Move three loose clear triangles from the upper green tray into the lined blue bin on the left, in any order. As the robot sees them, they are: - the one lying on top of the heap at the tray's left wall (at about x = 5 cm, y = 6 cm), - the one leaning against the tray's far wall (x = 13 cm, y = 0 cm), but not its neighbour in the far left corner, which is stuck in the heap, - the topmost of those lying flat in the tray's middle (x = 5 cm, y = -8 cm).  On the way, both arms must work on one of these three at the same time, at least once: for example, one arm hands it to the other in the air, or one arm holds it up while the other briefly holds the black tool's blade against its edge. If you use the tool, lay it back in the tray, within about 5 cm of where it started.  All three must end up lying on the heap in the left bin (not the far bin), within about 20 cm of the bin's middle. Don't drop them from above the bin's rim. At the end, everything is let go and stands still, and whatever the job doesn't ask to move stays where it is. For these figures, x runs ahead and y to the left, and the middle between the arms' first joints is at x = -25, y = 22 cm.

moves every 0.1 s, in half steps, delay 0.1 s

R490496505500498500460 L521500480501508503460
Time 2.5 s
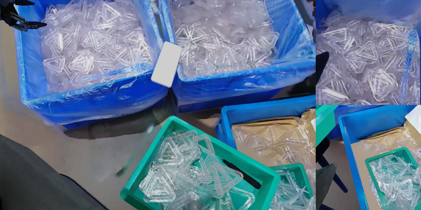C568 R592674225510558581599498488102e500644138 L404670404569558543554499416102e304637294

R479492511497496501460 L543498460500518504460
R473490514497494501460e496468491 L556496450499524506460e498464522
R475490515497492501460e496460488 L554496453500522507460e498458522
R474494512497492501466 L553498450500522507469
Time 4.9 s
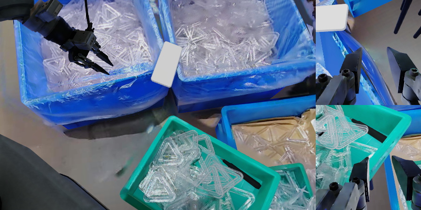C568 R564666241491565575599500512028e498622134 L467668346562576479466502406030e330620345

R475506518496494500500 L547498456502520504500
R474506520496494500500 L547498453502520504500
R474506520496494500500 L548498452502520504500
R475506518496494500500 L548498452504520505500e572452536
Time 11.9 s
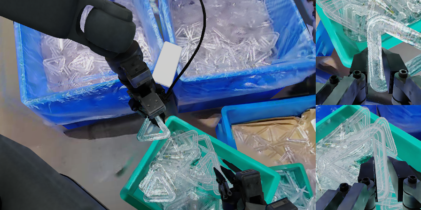C568 R536666274471566569595510530016e518621142 L502666304533588466416510446016e394569350

R488474535512500519490 L456498558501494503490
R489476538513500517490 L455502555501494503490
R486476538513498517490 L455504555499492502490
R486478538510498518490 L456506553499492502490
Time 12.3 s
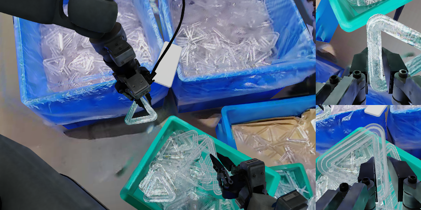C568 R532660283461554575592521533016e523621146 L492666317533589468419509442016e381570350

R486478538509500517490 L456508553501492503490
R484482539507500516490 L456512553501492503490
R481484540507498516490 L456512553501490503490
R478484540505498515490 L456514553500490504490
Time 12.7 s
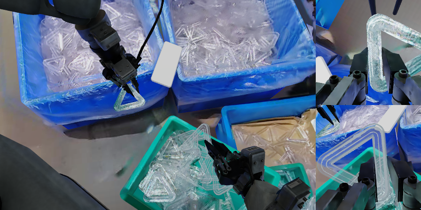C568 R529656290455545577589530535016e528621149 L484668327533590470422508437016e373572351

R479486539505500515490 L456512553500492504490
R476488539503500514490 L457512556501490503490
R476492539503500514490 L459510557501490503490e455526501
R473494537502498513490 L457512556499490502490e458526500
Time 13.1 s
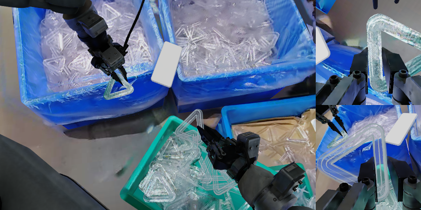C568 R524653299450536579585539536016e534621155 L474672340532591473427506432016e363576350

R473496537501498514490 L459512557499490502490
R472496539501500514490 L457512556501490503490
R475498538500500512490 L459510557501490503490
R471496536500498512490 L459512557501490503490
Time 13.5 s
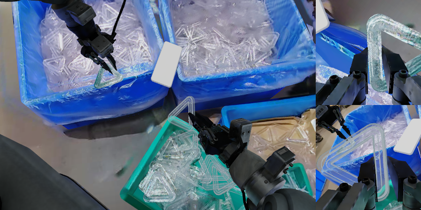C568 R520652306447531579581546536016e539621160 L466674350532591475431505428016e356580350

R470496538499498513490 L458512559501490503490
R472498539499498513490 L457512556501490503490
R475496538502500513490 L458510559501490503490
R475498538500500512490 L459510557499490502490e475526499
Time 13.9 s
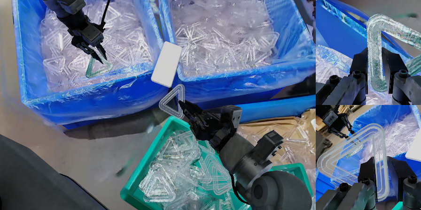C568 R513651315443525578575554537016e545621168 L456678362532592478436503423016e350584349

R473498537499498513490 L458512559499490502490e475528499
R472496539499500513490 L459518557501490503490
R475500538499500513490 L459520557501490503490
R471500536499498513490 L456522553498490503490
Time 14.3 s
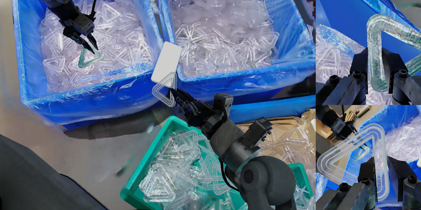C568 R507650323440520578569561538016e550621176 L448681374532593480441503419016e346588348

R473502537497500512490 L455524555500490504490
R473502537497500512490e521488543 L456528553501490503490
R471502536497500512490e521484547 L458532550501490503490
R475502538496500511490 L457536549500490504490
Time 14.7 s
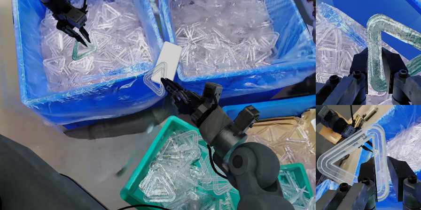C568 R502650330439515578563568536016e554621185 L439687384531594483447502415016e344590348

R473500537495500513490 L458536550499492502490
R473502537495500513490 L460540548499492502490
R471504536495500513490 L458542547501490503490
R471506536495500513490 L460544544501492503490
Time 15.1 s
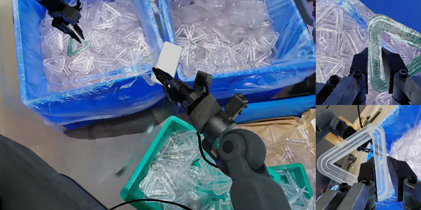C568 R496650337437513577557575534016e557621193 L432694393530594484451501413016e344593350

R471506536495500513490 L461548542501492503490
R472508535495500513490 L462552540501492503490
R471506534493500512490 L463552538500492504490
R469506535492500514490e509492552 L463554538500494504490
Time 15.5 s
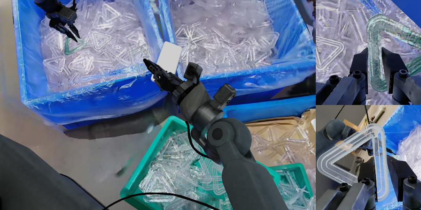C568 R490651345436510576548582530016e560621204 L424705402529595486456500410016e345597352

R468506537493500515490e507490555 L466554538499494502490e508526514
R471508536493500512490 L464554537499492502490e508528514
R472506535493500512490 L464554537501492503490
R474506531493500512490 L468548534501494503490
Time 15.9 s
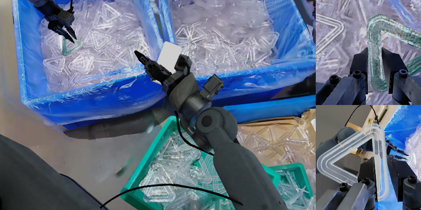C568 R484652352436507576541588526016e561621213 L418715408528595487460499409016e347601354

R478506529494500510490 L475540529
R483502525496500507490 L478532524502496501490
R492500514 L488518516
R493498512498500503490e499488518 L491512511
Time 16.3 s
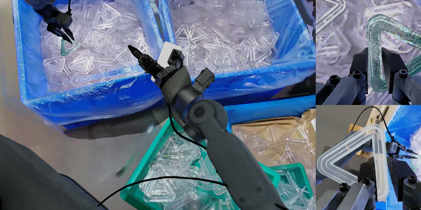C568 R480653357435506576535591523016e561622220 L413723413527595488462499407016e350604357

R492500514497502505490e499488521 L492514514500498500490
R488500512 L492516514
R490502508498500503490 L493512512
R493500508 L494508510500498500490
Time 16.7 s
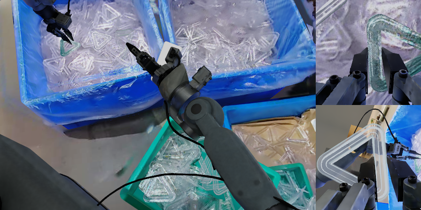C568 R478654359435506576532592521016e561621223 L411726414527595488463499407016e351606358

R496500507 L495508509
R496500507501500503490 L498508508
R495500509500500504490 L498508508
R496498507 L497506510502498501490
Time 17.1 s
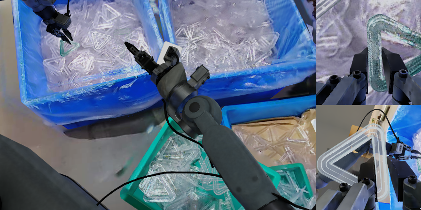C568 R477654360435505576531593520016e561621225 L410728416527595488464499407016e352607358

R497496505 L499502506
R498496503 L499500502
hold
hold
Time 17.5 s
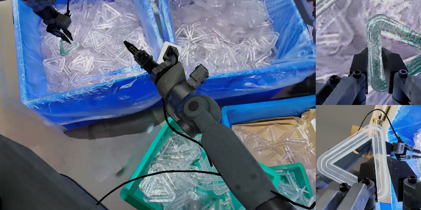C568 R477654361435504576530593520016e561622226 L410729417527596489465499406016e353607359

hold
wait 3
L502522501
L503546502
L501558498
